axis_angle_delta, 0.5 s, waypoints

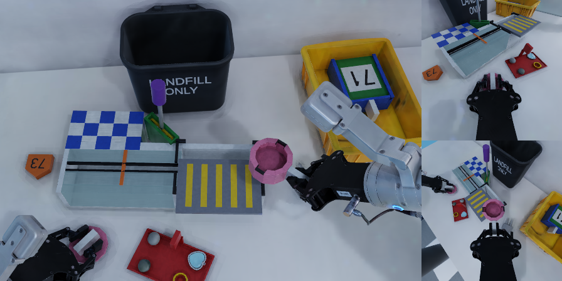R 487 -160 149, 43 52 -74, 77 -64 0, 10. L 448 170 29, 64 -63 -45, -70 -71 0, 29. Camera 203 -19 744, 51 -2 -86, -4 -100 0

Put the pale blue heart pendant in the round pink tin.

right position: 0.0 0.0 0.0; rotation: 0.71 0.25 -0.65 0.1; gripper: 0.0
left position: -1.3 -2.7 4.9; rotation: 0.66 0.73 0.20 12.8; gripper: 3.0
